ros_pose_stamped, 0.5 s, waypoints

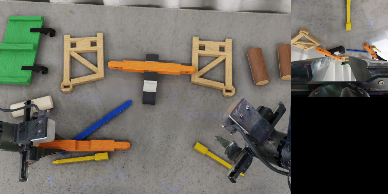R 358 -153 123, 44 57 -69, -78 62 1, 41. L 346 196 26, 3 -77 -64, 100 7 -4, 22. Camera 163 2 834, 35 1 -94, 2 -100 0
right_pose: {position: {x: 0.3582, y: -0.1529, z: 0.1232}, orientation: {x: -0.399, y: 0.830, z: 0.175, w: 0.350}}
right_gripper: {position: 0.0409}
left_pose: {position: {x: 0.3460, y: 0.1960, z: 0.0264}, orientation: {x: 0.613, y: 0.666, z: -0.302, w: 0.299}}
left_gripper: {position: 0.0217}

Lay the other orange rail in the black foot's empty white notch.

right_pose: {position: {x: 0.3687, y: -0.1038, z: 0.1199}, orientation: {x: -0.513, y: 0.707, z: 0.147, w: 0.464}}
right_gripper: {position: 0.0423}
left_pose: {position: {x: 0.3564, y: 0.1439, z: 0.1178}, orientation: {x: 0.543, y: 0.647, z: -0.389, w: 0.368}}
left_gripper: {position: 0.0000}
